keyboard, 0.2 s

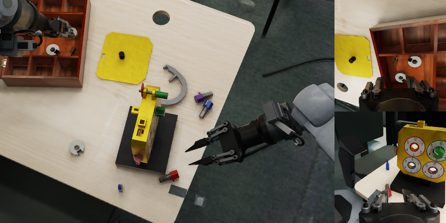R 54 950 288, -85 49 -18, -22 -2 98, 31. L -259 942 602, 24 91 33, -97 21 14, 48. Camera 1015, 0 92 39, 100 0 0

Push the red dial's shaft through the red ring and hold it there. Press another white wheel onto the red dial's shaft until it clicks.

R> d1 f3 s3 i2 q1 l1 L> a2 f3 w7 i1 j2
